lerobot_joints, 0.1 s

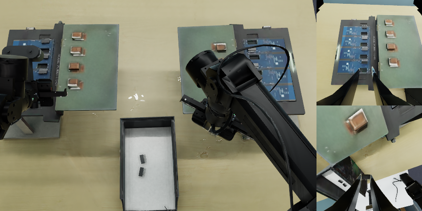R joints 29 104 101 -88 2 61, 294 -147 162, -2 -2 -100, -54 -84 2, 19. L joints -8 88 75 -40 -4 -6, 404 257 164, 59 0 -81, -1 -100 -1, 30. Camera 2 -23 958, 41 0 -91, -2 -100 -1
{"right_j1.pos": 29.4, "right_j2.pos": 103.9, "right_j3.pos": 101.5, "right_j4.pos": -87.6, "right_j5.pos": 1.6, "right_j6.pos": 61.2, "right_grip.pos": 22, "left_j1.pos": -7.7, "left_j2.pos": 88.2, "left_j3.pos": 74.7, "left_j4.pos": -40.4, "left_j5.pos": -4.4, "left_j6.pos": -6.2, "left_grip.pos": 34}

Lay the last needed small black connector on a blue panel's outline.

{"right_j1.pos": 17.6, "right_j2.pos": 109.1, "right_j3.pos": 108.8, "right_j4.pos": -89.3, "right_j5.pos": 1.4, "right_j6.pos": 31.4, "right_grip.pos": 7, "left_j1.pos": -7.7, "left_j2.pos": 88.0, "left_j3.pos": 74.5, "left_j4.pos": -40.2, "left_j5.pos": -4.4, "left_j6.pos": -6.2, "left_grip.pos": 34}
